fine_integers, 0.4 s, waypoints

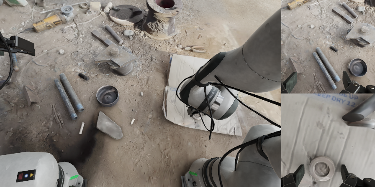R 287 -334 20, 0 -1 -100, 9 -100 1, 74. L 350 355 399, 49 0 -87, -1 -100 -1, 89. Camera -1 3 759, 49 -5 -87, -3 -100 4
28687,-33448,1997,31325,1443,9,7429,34972,35466,39884,-30337,169,-7864,8920

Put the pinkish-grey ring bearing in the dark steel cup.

28769,-33254,2110,31361,1445,67,7423,34972,35465,39883,-30337,170,-7864,8920
